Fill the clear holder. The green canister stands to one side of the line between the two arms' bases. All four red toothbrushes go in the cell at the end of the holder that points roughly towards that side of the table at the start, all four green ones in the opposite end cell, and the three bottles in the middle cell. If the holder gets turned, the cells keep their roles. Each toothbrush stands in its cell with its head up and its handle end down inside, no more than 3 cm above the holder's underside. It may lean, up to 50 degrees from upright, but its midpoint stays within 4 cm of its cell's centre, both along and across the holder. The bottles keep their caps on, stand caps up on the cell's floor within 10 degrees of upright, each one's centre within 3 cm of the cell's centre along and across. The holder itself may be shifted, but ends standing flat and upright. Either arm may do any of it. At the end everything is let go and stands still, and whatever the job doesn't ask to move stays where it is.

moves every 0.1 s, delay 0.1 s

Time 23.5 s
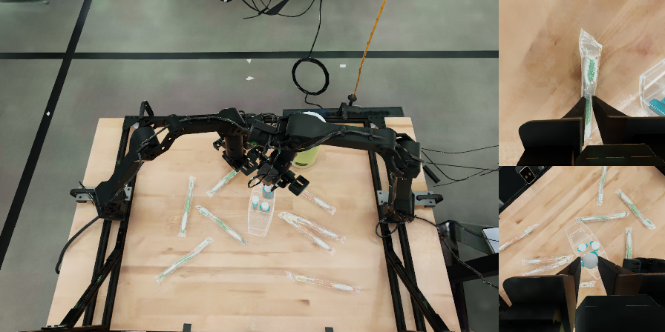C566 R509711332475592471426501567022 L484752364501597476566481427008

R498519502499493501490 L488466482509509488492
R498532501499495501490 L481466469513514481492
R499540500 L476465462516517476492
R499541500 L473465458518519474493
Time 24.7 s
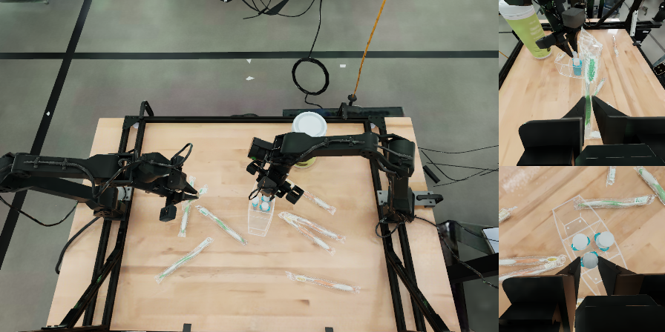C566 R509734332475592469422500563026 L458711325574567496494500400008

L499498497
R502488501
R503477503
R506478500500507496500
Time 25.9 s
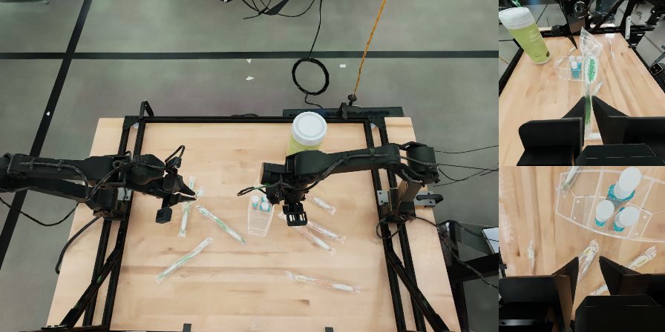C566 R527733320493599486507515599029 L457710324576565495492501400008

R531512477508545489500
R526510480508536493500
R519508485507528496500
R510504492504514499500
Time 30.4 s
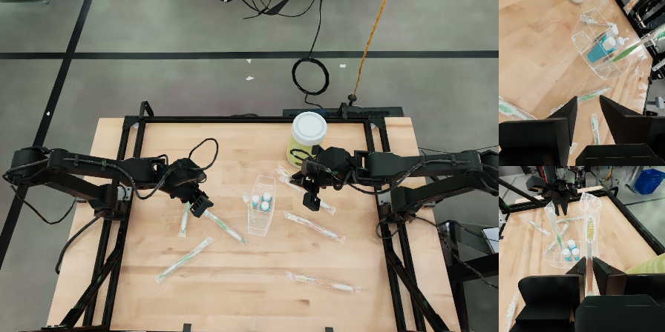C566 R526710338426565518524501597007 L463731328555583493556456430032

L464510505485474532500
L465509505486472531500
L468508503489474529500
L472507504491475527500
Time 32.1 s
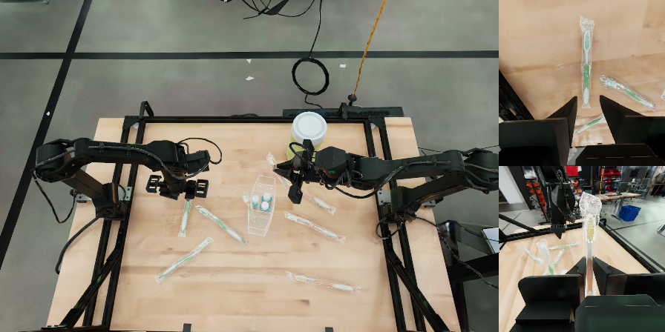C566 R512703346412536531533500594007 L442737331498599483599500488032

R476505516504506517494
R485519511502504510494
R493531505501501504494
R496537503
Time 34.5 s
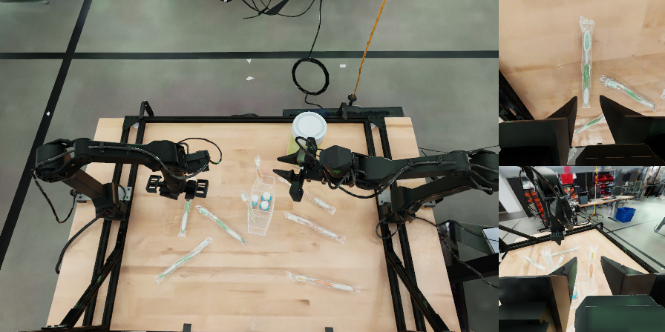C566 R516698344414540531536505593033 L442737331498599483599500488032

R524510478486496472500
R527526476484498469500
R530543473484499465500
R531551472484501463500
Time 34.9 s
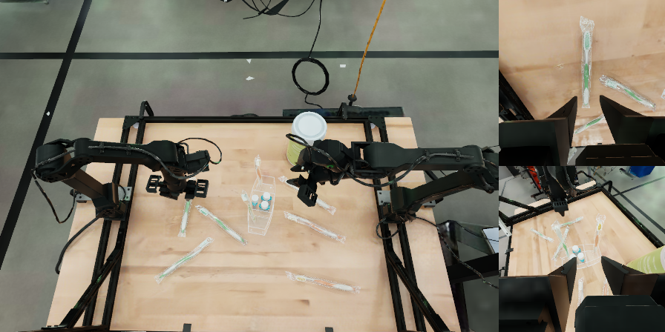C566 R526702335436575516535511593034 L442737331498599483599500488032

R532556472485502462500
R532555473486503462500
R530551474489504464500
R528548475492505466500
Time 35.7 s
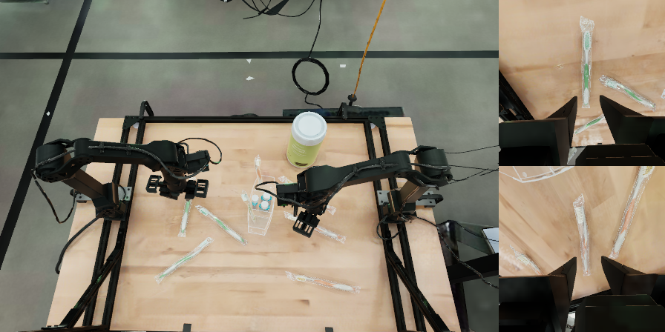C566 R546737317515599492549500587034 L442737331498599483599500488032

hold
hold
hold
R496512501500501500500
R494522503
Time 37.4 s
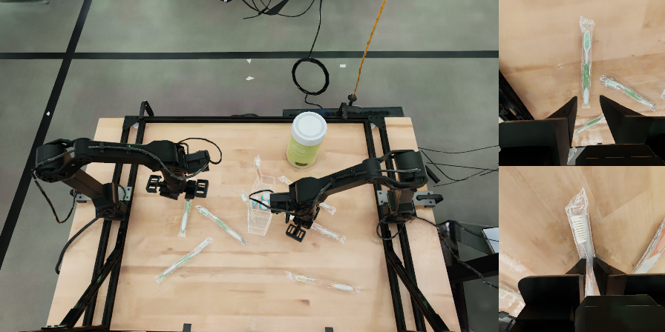C566 R543755318514599491551500586007 L442737331498599483599500488032

R490458507502494515493
R483450513504490528493
R476448518508487537493
R475449519511486539493
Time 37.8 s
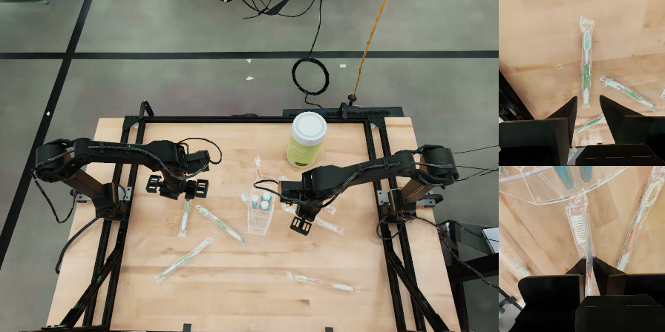C566 R538738321490599495542509590007 L442737331498599483599500488032

R473448520515488540493
R473447520517489540493
R477454517515493534493
R482461515514495528494
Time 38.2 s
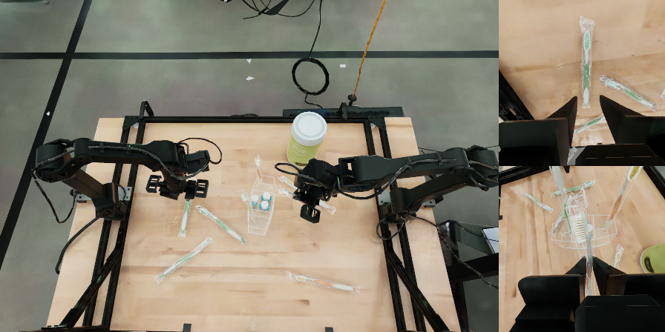C566 R528717329440579508521506598007 L442737331498599483599500488032

R490479508508498515494
R497493503503500505494
hold
hold
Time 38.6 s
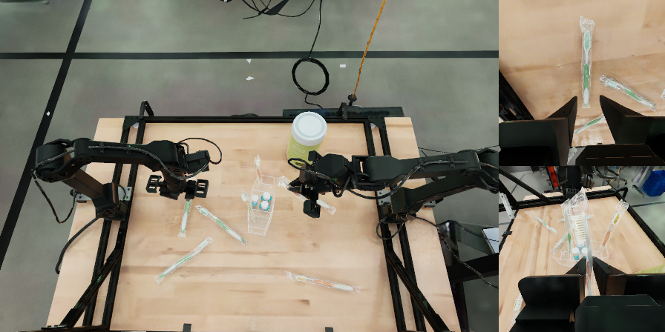C566 R524710332426566513517500598007 L442737331498599483599500488032

hold
hold
R491496504500500505494
R481492509500501510494
R465483517501501519494
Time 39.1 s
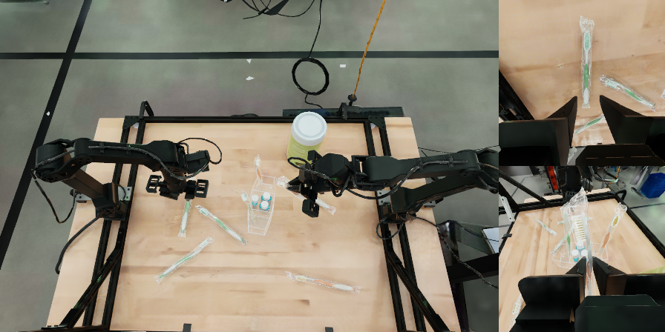C566 R522709333423562514518501598007 L442737331498599483599500488032

R455479521503500524494
R455481521504500525494
R460488518504500522494
R473506511503500514494
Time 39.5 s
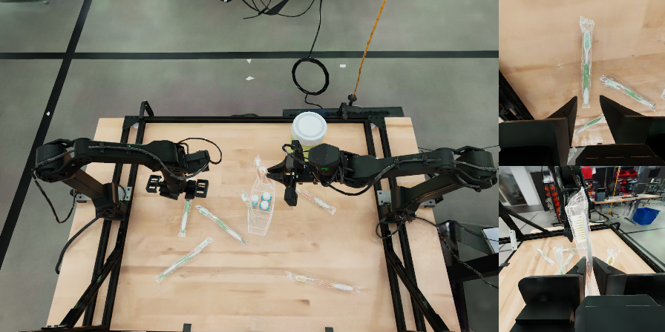C566 R505702341408535516518503598007 L442737331498599483599500488032

R484520506502500508494
R493533501
R496538500
R498536499
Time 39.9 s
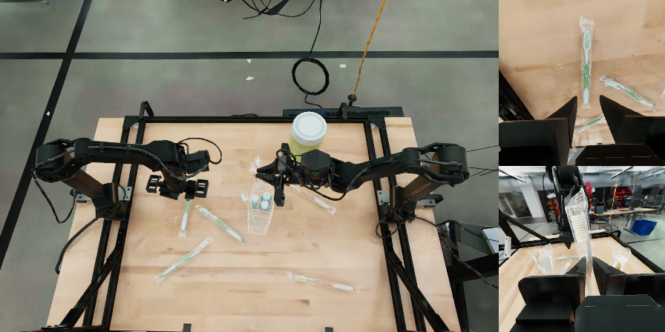C566 R499711343405525517518502598007 L442737331498599483599500488032

R498533499
R498524500
R498515500
R499507500
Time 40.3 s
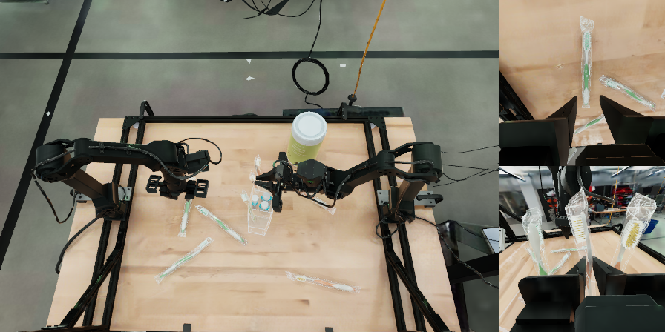C566 R499723343405525516518502598007 L442737331498599483599500488032

R500503500
R500501500500500500523
R500500500500500500523
R500500500500500500518
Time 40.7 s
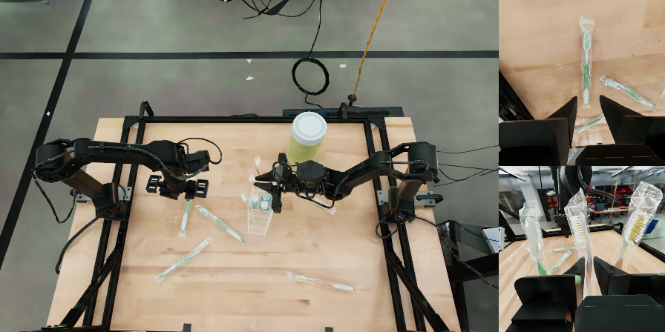C566 R498724343405525517518502598026 L442737331498599483599500488032

hold
R511498498
R523496497
R531501497496502490500
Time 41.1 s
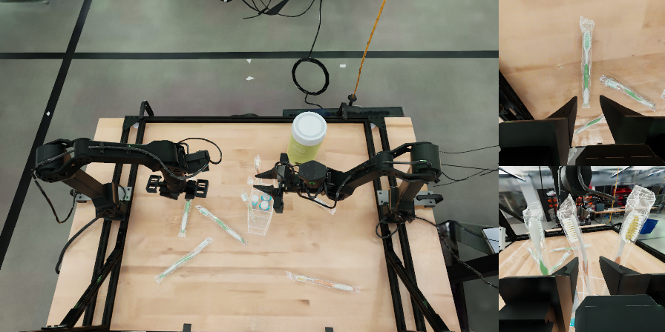C566 R501723342405525517518502598029 L442737331498599483599500488032

R533505498492503481500
R535513499488506469500
R536516500486508463500
R538516500486510460506
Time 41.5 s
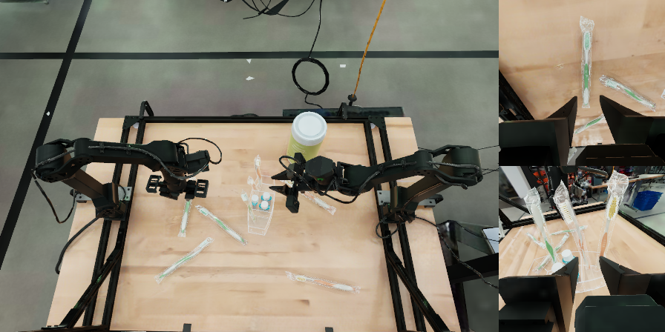C566 R516727341422561517527508596029 L442737331498599483599500488032

R539515500487511460506
R539513500488512459505
R539513501489512459500
R539513501492513459500
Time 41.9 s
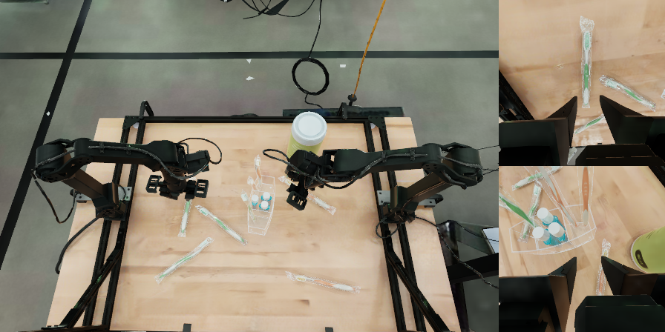C566 R530732341463592513544505590035 L442737331498599483599500488032

R539513500493513459500
R533510500495511465500
R527508501497509470500
R515504500499505484500
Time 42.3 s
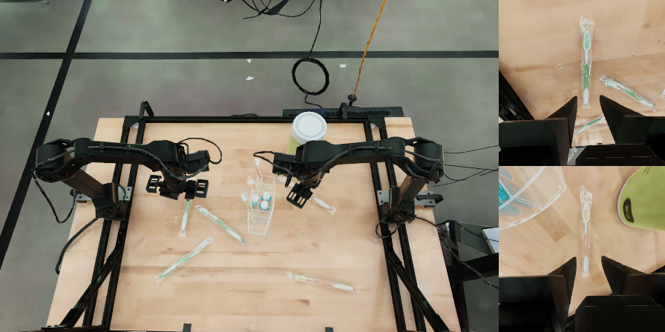C566 R544736341516599506556486582035 L442737331498599483599500488032

R505501500500502495500
hold
hold
hold
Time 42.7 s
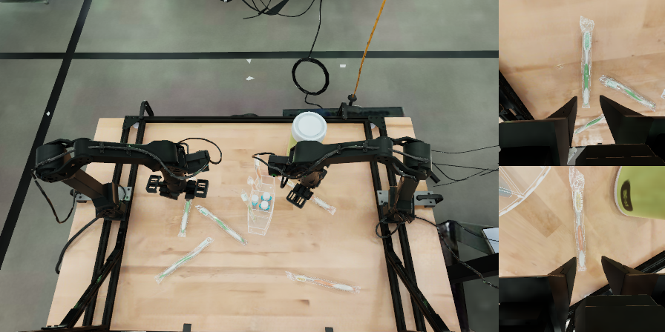C566 R546737342525597505557481580035 L442737331498599483599500488032

hold
R498510502 L501511503
R495520503 L503521507499501500500
R495530504 L502531508
R495533504 L502534507
R497530502 L502531503
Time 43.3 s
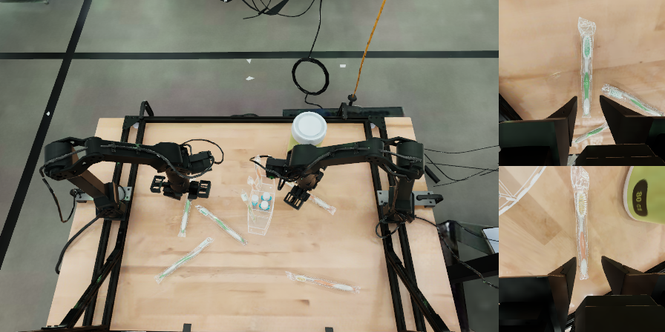C566 R545747343525597505557481580035 L443747334498598482599500487032

R499525501 L501527502
R500516501501500499487 L501516501500500500487
R500510500500500499487 L500509500500500500488
R499506500500500500479 L500503500500501500472
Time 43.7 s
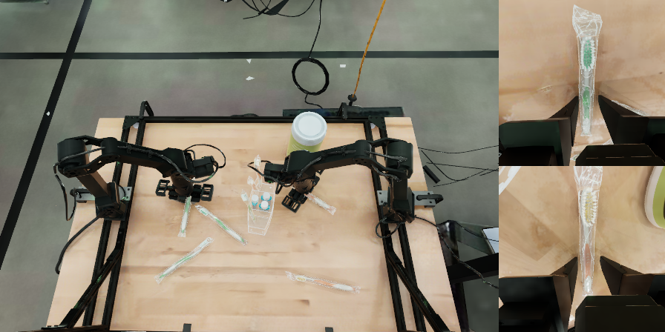C566 R544754343525597505557481580027 L443755334498598483599500487025

R499504500500500500486 L499502500500500500478
R500502500500500500482 L500500500500500500490
R500501500500500500488 L500500500500500500490
R500501501500500500489 L502486500501502500490
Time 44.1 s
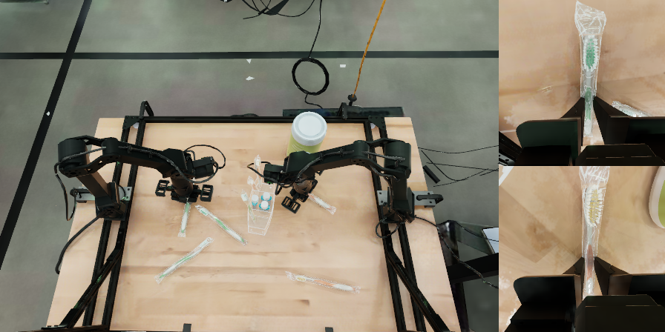C566 R544755343525597505557481580012 L443755334498598482599500487010

R500502500500500500489 L503472499503503499490
R501488500500499501489 L516463497511513495490
R501473500 L527463496519522492490
R497455498504495515490 L541462494527528487490
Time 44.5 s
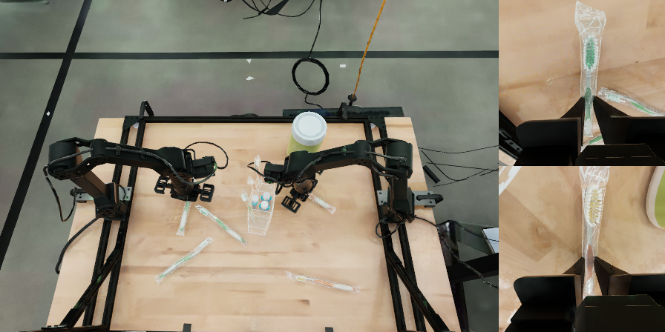C566 R544753343524597505557481580012 L447744333500600492597498475010

R496444497508490527490 L546462493530529485490
R493440496511487537490 L552459492533526481490
R493440496512486539490 L556456493533523479490
R492439495513487541490 L555456492531516479490
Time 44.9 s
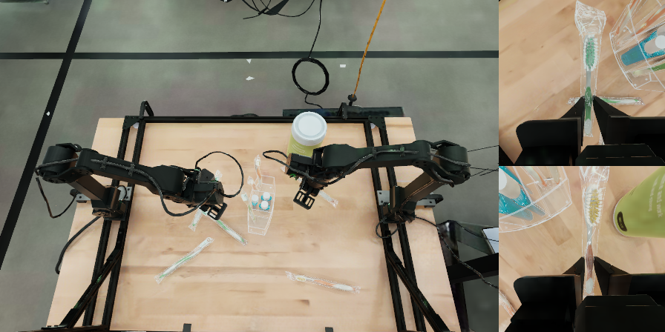C566 R543730342486597517550492586012 L466729330527592529579496439010

R492437495514488541490 L551458492529510480490
R494446496512491535490 L536470494521505485490
R495455497510493529490 L524479496513502489490
R497476498505496515490 L511491499505500495490
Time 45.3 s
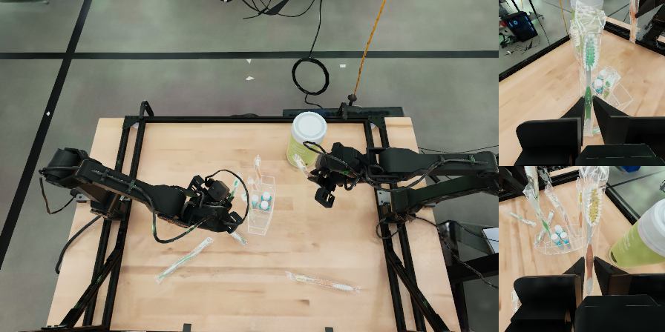C566 R539705340433569527538500593012 L484714326553567552569502427010

R499492500502499505490 L504497500
hold
hold
hold
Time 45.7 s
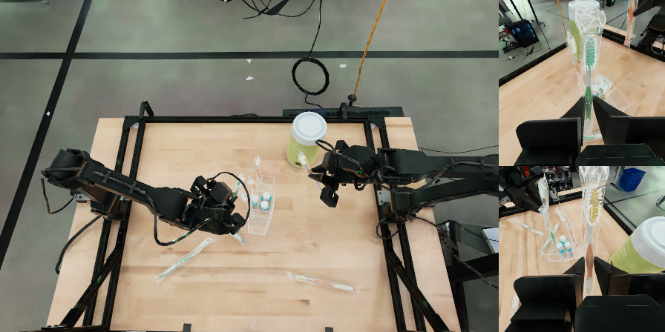C566 R539703340430566528536499593012 L485713326554565553569501428010

hold
R490499503502501506490
R480499507505503511490
R463500514508507520490
R451500520510511527490
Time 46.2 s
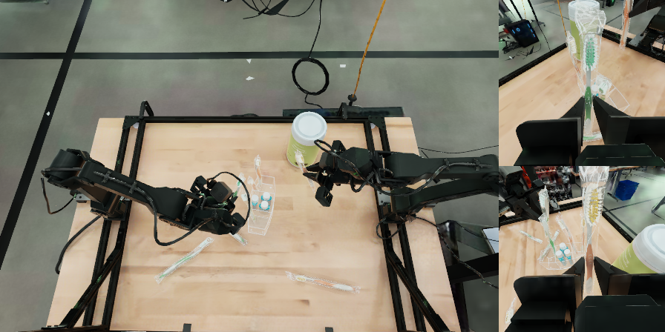C566 R533703342424557533539500592011 L485713326554565553569501428010

R451502520509512528490 L500488499
R457505518507511526490 L501475499
R472518512505507517490 L502454500501500500490
R485527508503505510490 L502440500502499499490
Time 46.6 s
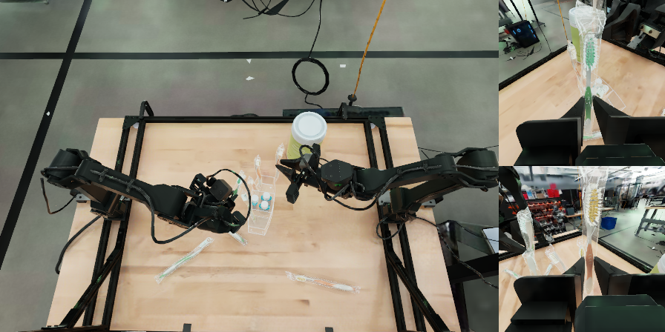C566 R514706350416519551553506585011 L486704326554565553569501428010

R495535504501502504490 L503431499502498498490
R499537502 L505430499502498497490
R501536500 L514435497504496493490
R502534501 L522442496506493489490
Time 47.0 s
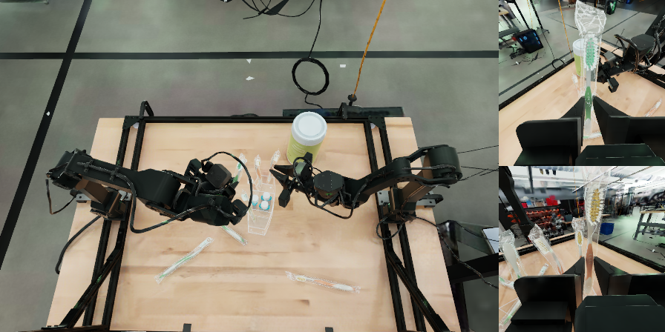C566 R513719350416517552553507584011 L488680325555561556571501430010

R502524501 L532463493507490483490
R501515501 L537482492508488478490
R500508500 L536508492509488482490
R500502500 L532522492508488487490
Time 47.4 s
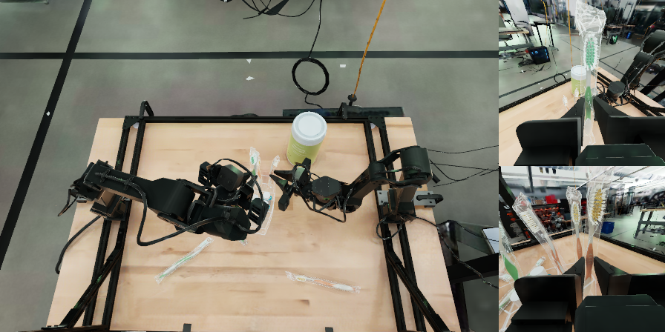C566 R514728351416517552553507584011 L501668322559541569579490439010

R501500501500500500519 L523543495508491496490
R500501500500500500519 L516558496508495503490
R500500500500500500515 L510566498508497509490
L507567499507498511490
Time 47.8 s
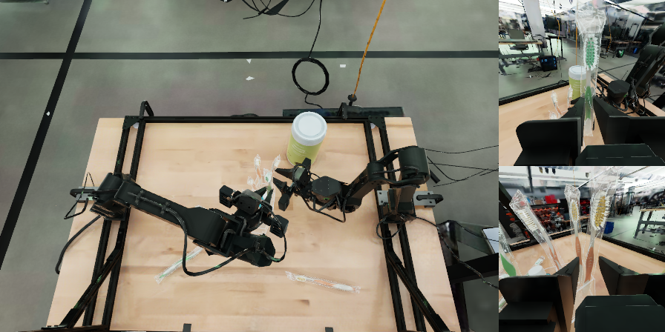C566 R514728351416517552554507584028 L510690320552530580585495447010

R510499494 L504559499505499508490
R520496487 L503552500503500505490
R523488481500498499500 L503546501
R520479478500496499500 L503544501
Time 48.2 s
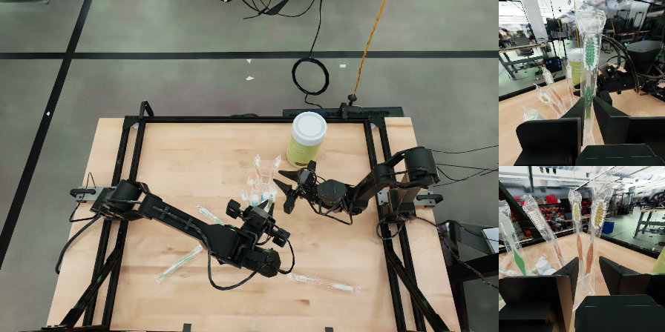C566 R518726347416517552553506584028 L511710319549530582585504448010

R517465470500492500500 L503540502
R517455465500489500500 L502537501
R516451462500486499505 L502526501
R516448460500485499505 L502517501
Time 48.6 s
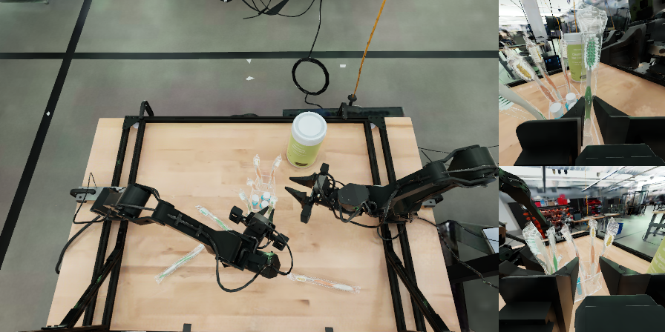C566 R525711335410517541543506590029 L512725320549530582585505448010

R517454456498483495505 L501507501
R518461452497481491500 L500503500
R519483452496480483500 L500500500500500500519
R520501451496479477500 L500500500500500500519
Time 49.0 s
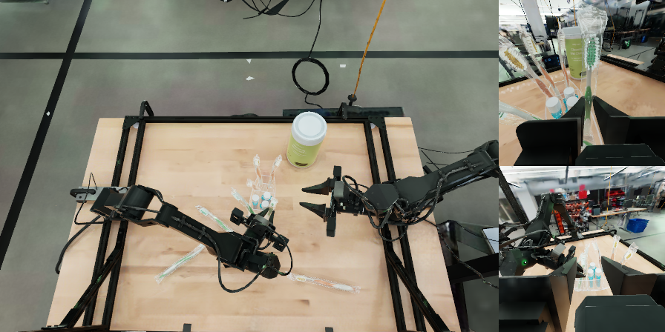C566 R531694317405527518520506598034 L513728320549530582585505448011

R520525453494482468500 L499501500500500500516
R520539452494485462500 L500500500
R521549453494490457500 L494497490
R521550454495494456500 L488493480
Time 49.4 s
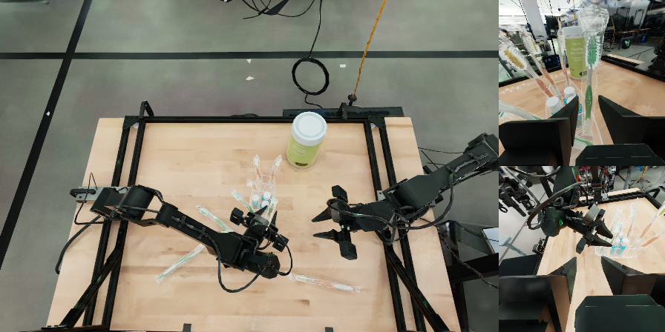C566 R538705298426567493501511599034 L512728320549530582585505448028

R521549456498499455500 L475497475494503506500
R521548457500502455500 L466501476489507512500
R519545460503506457500 L452508475481512519500
R518543461504508459500 L442513473476515525500
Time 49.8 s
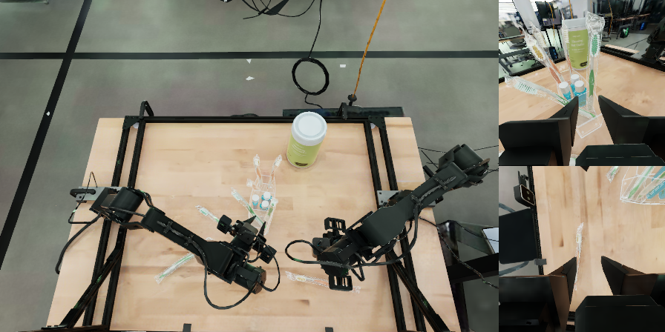C566 R546725280479597491508511599034 L501727311550544575581508442028

R514531471505507470500 L436516472472514528500
R510521480504506479500 L435515472472513528500
R504510490502503490500 L435514472472511528506
R501504497501501497500 L434513471472510528506
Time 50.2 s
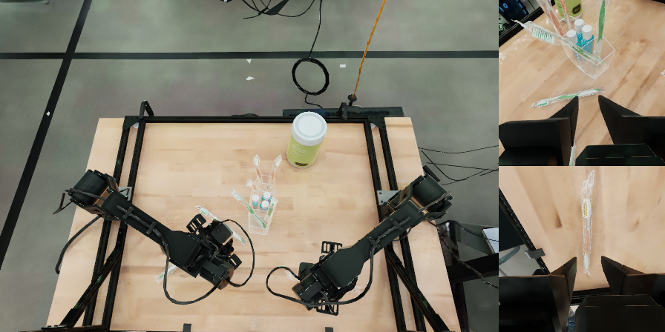C566 R551737270516599496520500598034 L476732300536583542564511424029

L439511474474508525505
L443510476475506523500
L459507483482504516500
L473505488488502510500
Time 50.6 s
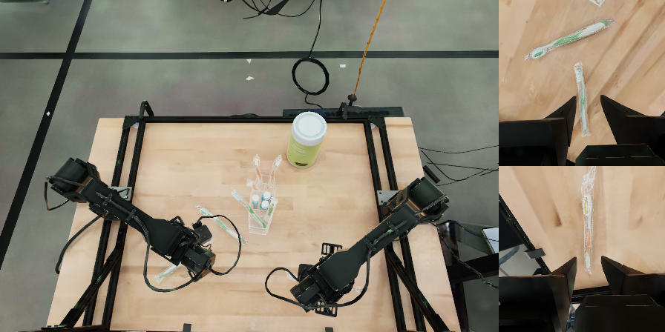C566 R551737269518598497521500598034 L453736290507600508554503416035

L488502495495501504500
L496500499
hold
hold
